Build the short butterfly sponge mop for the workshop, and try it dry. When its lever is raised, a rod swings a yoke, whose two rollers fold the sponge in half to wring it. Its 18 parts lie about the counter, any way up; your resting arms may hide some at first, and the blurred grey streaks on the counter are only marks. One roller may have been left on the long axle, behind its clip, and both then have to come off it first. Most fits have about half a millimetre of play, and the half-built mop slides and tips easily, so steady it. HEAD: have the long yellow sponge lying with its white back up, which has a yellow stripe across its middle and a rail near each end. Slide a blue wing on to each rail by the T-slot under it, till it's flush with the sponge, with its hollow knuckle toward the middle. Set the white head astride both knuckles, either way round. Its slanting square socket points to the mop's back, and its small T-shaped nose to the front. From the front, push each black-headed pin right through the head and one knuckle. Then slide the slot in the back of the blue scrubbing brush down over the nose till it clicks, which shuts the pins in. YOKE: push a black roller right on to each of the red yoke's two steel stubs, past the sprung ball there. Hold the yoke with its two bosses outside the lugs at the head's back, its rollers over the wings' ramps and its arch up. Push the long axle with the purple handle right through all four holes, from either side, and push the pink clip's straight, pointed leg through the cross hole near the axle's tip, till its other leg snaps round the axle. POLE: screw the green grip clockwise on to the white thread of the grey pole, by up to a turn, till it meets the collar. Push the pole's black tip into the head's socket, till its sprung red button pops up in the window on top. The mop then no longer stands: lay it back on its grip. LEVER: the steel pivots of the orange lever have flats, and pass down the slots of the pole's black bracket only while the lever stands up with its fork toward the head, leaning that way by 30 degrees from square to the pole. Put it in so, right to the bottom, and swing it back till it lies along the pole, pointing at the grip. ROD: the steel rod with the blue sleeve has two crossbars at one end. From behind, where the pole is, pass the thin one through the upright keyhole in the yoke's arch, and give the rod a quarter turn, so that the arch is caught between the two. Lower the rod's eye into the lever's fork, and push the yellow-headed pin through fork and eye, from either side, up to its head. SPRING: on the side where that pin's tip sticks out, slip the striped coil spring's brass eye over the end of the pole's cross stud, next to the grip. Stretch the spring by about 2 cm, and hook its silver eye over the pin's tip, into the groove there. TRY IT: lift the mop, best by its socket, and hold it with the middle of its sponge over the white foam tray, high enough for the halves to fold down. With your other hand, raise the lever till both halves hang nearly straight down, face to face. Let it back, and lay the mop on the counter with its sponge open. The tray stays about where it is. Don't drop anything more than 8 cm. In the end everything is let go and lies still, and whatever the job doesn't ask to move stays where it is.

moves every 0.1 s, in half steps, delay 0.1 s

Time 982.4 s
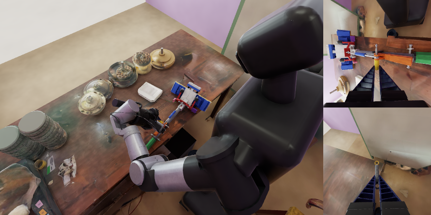C558 R649698460526571566589509455011e659655359 L502714358556579526450557434014e493653280

R451420468484526518490
R448428465484526518490
R445432462485526519490
R452440455482522513490
R454448441476526514490e554328583
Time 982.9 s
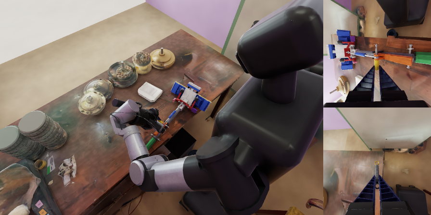C558 R635681450526585546572515432011e662642380 L502714358556579526450557434014e493653280

R454456446481524512490e515378560
R458464458485520510490
R465474467489514509490
R462476467489516509490e491454524
R455476458486520512490e489454523
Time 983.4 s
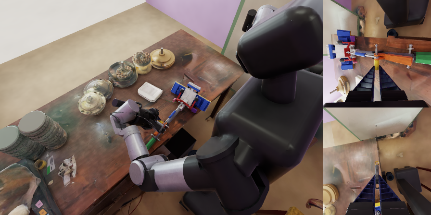C558 R624672437523594526555510417011e667616394 L502714358556579526450557434014e493653280

R461478466489516512490
R459484465489514512490
R450484456486518512490e491460516
R456486462488516510490e493448513
R461490463489516509490
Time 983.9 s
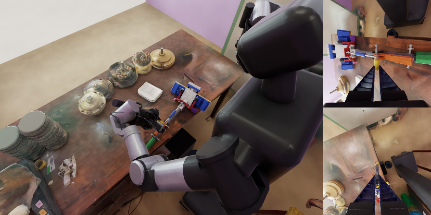C558 R612667426515598511540504408012e664607399 L502714358556579526450557434014e493653280

R453492453486518512490
R453492459489516512490
R453496459489516512490e497456503
R450498454488516513490e496448502
R459500456488516510490
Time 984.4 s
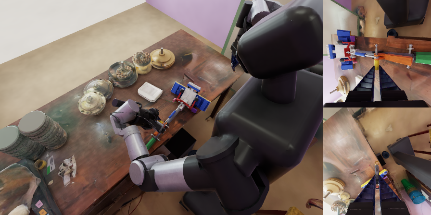C558 R600665414505600497523496403012e662600401 L502714358556579526450557434014e493653280

R455504455488516510490
R449506452486518512490
R452504452486516512490
R452506455488516510490
R449510452488516510490
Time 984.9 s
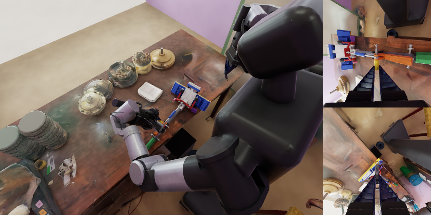C558 R587667402493599485507485401011e660596402 L502714358556579526450557434014e493653280

R450512451488516510490
R450514451486516512490
R450516451486516512490
R450518451488516510490
R474510470495508506490
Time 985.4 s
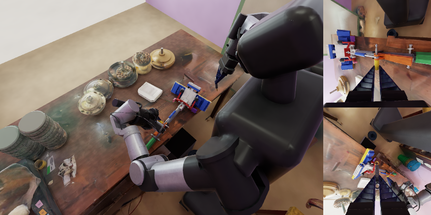C558 R573670390479594475493473404011e658594404 L502714358556579526450557434014e493653280

R474512470493508507490
R456518462488514510490
R449520449485514510490
R468512467492508509490
R468514467492508509490
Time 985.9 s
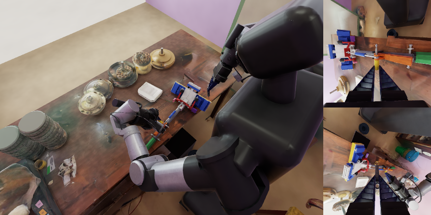C558 R563675381469590470484464408011e655601406 L502714358556579526450557434014e493653280

R458522460489514509490
R449524449486516512490
R468514467492510509490
R469516466490508507490
R456524462489514509490
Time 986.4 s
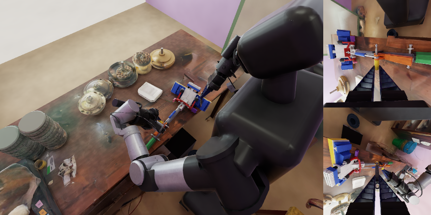C558 R554680373458585467477455414011e653615406 L502714358556579526450557434014e493653280

R450528451486514512490
R468516467492508509490
R472520468490510507490
R458530463489514509490
R453536453486514509490
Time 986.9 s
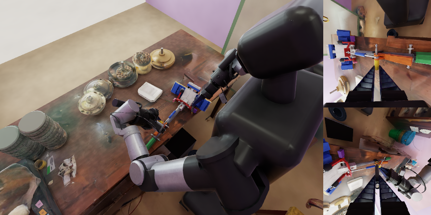C558 R543686364447578466471446421011e649631401 L502714358556579526450557434014e493653280

R472522471490510505490
R474524473489510506490e496560452
R459532467489514509490e494578431
R455540460486516509490
R472524474492510506490
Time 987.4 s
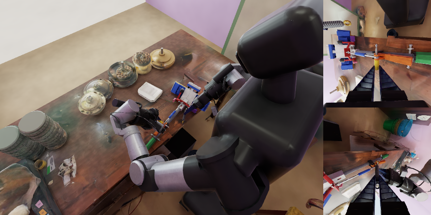C558 R532694356437570466467436430011e646650388 L502714358556579526450557434014e493653280

R474528475492510506490
R458534469488514510490e490552420
R458544460486516509490e488554407
R474528478490512505490
R475530477492510506490
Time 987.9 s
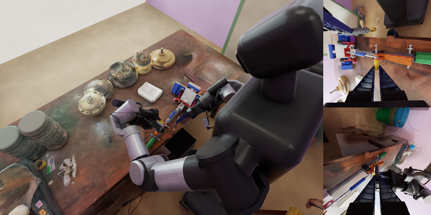C558 R523703349428562468464428440011e643661372 L502714358556579526450557434014e493653280

R460538473490514510490
R462546464488514507490
R474532478490510505490
R480526484493508504490
R478524485495508506490
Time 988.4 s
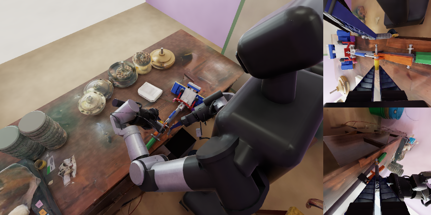C558 R515711343421554471464421450011e640666361 L502714358556579526450557434014e493653280

R481526482494506503490
R484520488494506503490e486508474
R487514491496506504490e489506479
R490512493496504502490
R490510493497502500490
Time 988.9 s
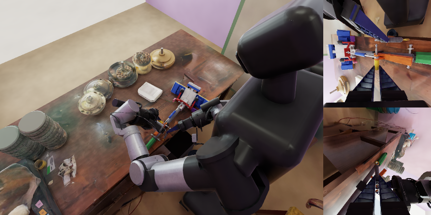C558 R511717340418550473464418456011e637668355 L502714358556579526450557434014e493653280

R489504495497504503490
R489504495
R491508495499502501490
R491506495
R494500497
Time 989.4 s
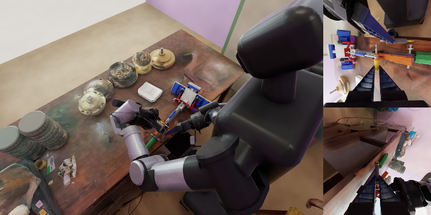C558 R509719338417549474464417458011e635668353 L502714358556579526450557434014e493653280

R496496499
R497496500
R497496500
R497496500
R497496500
R497496500
R497496500
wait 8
R499500504499496501490
R496500507496492502490
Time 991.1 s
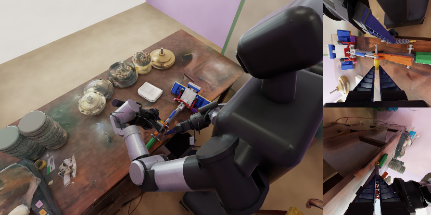C558 R508718338416548474465416458011e634669354 L502714358556579526450557434014e493653280

R496506510
R496504507
R496504504
R496504507
R493502507
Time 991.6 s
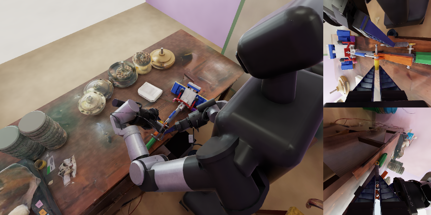C558 R507719340417548471466416458011e632668360 L502714358556579526450557434014e493653280

R492500509
R495500506
R497502503
hold
hold
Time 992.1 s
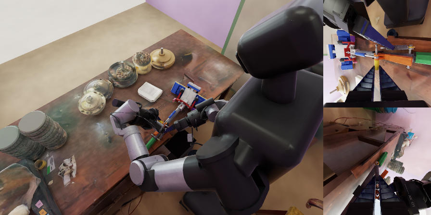C558 R505719341417548471466416458011e631669360 L502714358556579526450557434014e493653280

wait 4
R506500500504510504490
R511498500510522510490
R517498499506520508490
R517498502503516506490
R512494508504508504490
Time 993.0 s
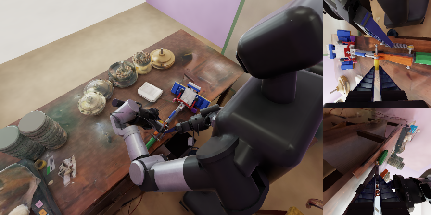C558 R507718341412544483466416458011e635669349 L502714358556579526450557434014e493653280

R510494507
R509492511
R510492512499500499490
R507494510
R503498506
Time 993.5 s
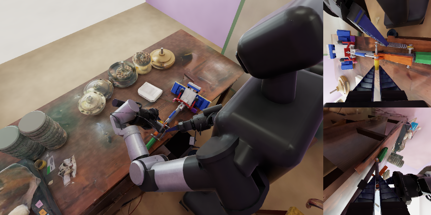C558 R509717342411544485466416459011e638668347 L502714358556579526450557434014e493653280

hold
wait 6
R500498500497498497490
R499496501494496495490
R496496502496492493490
R493498502497490494490
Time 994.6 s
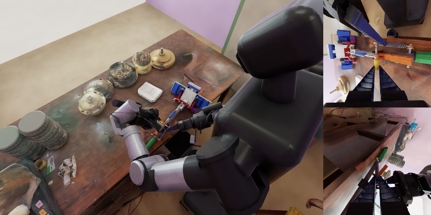C558 R510716343413546482464416460011e638668349 L502714358556579526450557434013e493653280

R493498502496490496490
R494500503496490496490
R494500503498490496490
R494500503498490496490
R496500502499494499490
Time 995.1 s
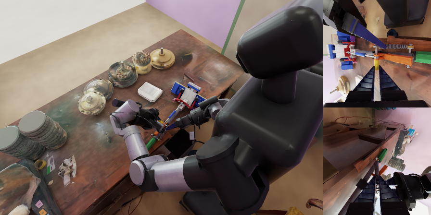C558 R508716344417548473464416461011e635668358 L502714358556579526450557434013e493653280

hold
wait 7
R500502497
R498502496499500499490
R498502496
R497502497497502500490
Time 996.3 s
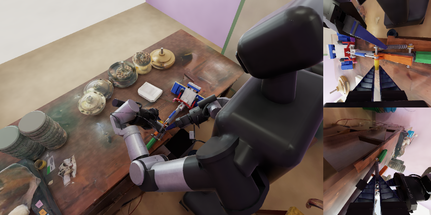C558 R508716344418549471464416461011e634668361 L502714358556579526450557434013e493653280

hold
hold
hold
hold
R500500500499500499514
R500500500500500500509
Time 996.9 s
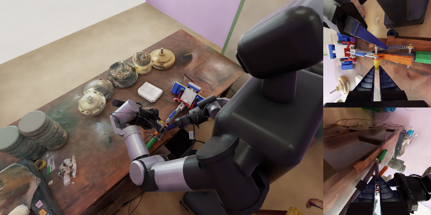C558 R508717343418549471464415462012e634668361 L502714358556579526450557434014e493653280

R500500500500500500505
hold
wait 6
R516492501 L499500501500500500504
R533484500
R551478507 L500500500500500500514
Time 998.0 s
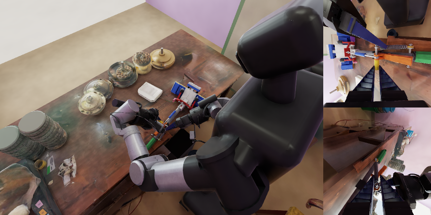C558 R509715343417548471464415462020e635667361 L502714358556579526451557434014e493653280

R561472511503498500500
R538482509 L500500500500500500496
R523484511508488497500 L500498500500500500495
R526480516514478494500
R522476523521472495500 L493490499500500500507
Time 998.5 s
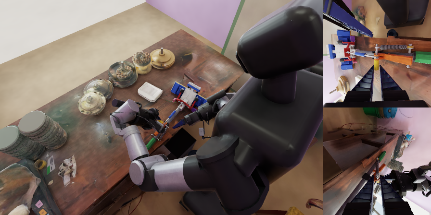C558 R520711345421551468464417457020e644662366 L502714358556579525451557434019e493653280

R516476524521468495500 L486480495500500500505e481484491
R514478526521468495500 L471460492e473474488
R512482528524468495500e478472564 L463450487
R512484528522468494506e473474555 L477466495
R509482531521470495506 L492488503
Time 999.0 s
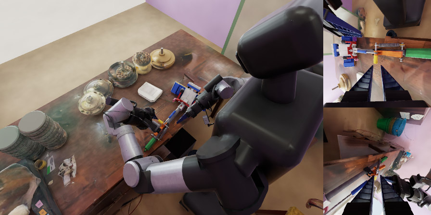C558 R525706351435563457476429434021e641655386 L497707355556579525451556434024e489649278

R507486534521470495507 L502496504
R508490532522470494505 L502496504
R507492534522470494506 L502496504e490490493
R505492532520470494500 L500498503e488488492
R505494535522470494506
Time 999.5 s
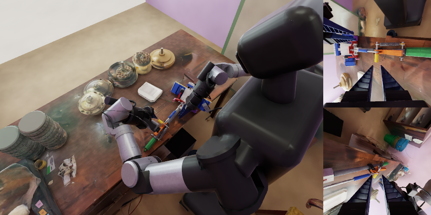C558 R528703358452574453494444417031e631646400 L497706355557579525451557434024e488648277

R505496535522470494505
R504496534521470492506 L500496503
R503500535521470492500 L500496503
R501500534521470495506
R500502533520470494500
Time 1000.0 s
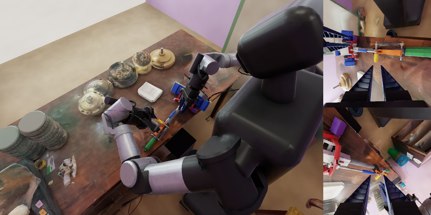C558 R530702366470585458516461409040e620639407 L497706355556579525451556434024e487647277

R501504531520470494505
R500506533520470494500
R501510531521470492500
R500512530522470494500 Le491490495
R501514528521468495500 Le491490495
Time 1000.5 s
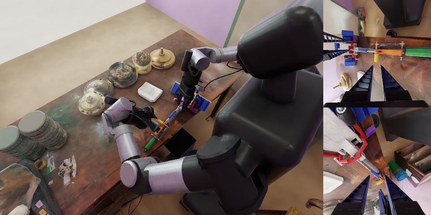C558 R531704374487594468540476412046e608635409 L497706355556579525451557434024e487647277

R501516528520470494500
R501518528521470492500e460498493
R502520527521470492500
R502520524518472492500
R502520521517476494500
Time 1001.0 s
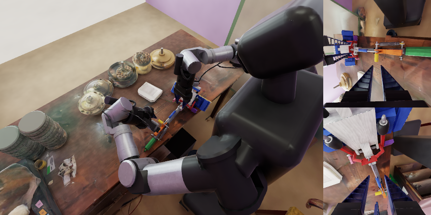C558 R531709381500599484563488423046e598633408 L497706355556579525451556434024e486646277

R502516516514482497500
R503514511510486498500
R502512510508488497500
R502512510508488497500
R500510508507488498500
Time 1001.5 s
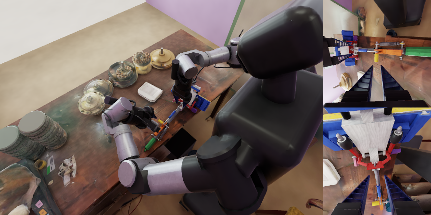C558 R532713384505600495574493433046e594633407 L497706355556579525451556434024e486646277

R502510510507490498500
R500510508506492497500
R502504504504496498500
hold
hold
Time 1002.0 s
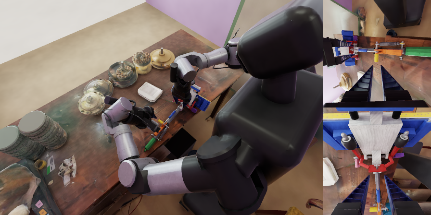C558 R532715385506600499578495437046e592633406 L497706355556579525451556434024e486646277

R499500504
R499500504
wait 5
R501518501501498501500
R503530500
R507534496501498501500
R503520497
